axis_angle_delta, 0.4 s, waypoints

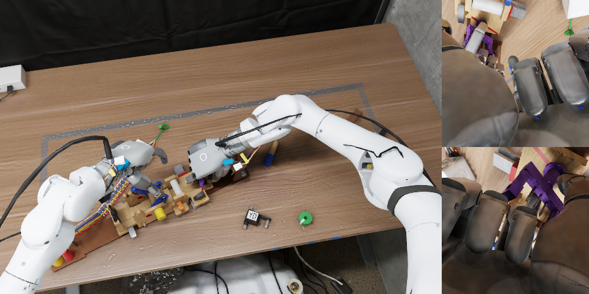R 508 44 63, 18 8 -98, -16 -98 -11, 24, tips -61 -146 232, -57 -178 232, -30 -145 134, -9 -147 131, 10 -153 122. L 480 155 184, -14 -19 -97, 98 -19 -10, 77, tips -72 124 225, -72 217 225, -30 153 127, -9 155 123, 10 161 115. Camera 47 80 1131, 46 -9 -88, -19 -98 0

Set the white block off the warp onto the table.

right position: 0.1 0.1 0.6; rotation: 0.75 0.30 -0.59 0.2; gripper: 2.8; middle: 0.0 0.0 0.0; ring: 0.0 0.0 0.0
left position: 0.0 0.0 0.0; rotation: -0.33 -0.91 -0.24 0.1; gripper: 8.0; thumb: 0.0 0.1 0.0; index: 0.0 -0.1 0.0; ring: 0.0 0.0 0.0
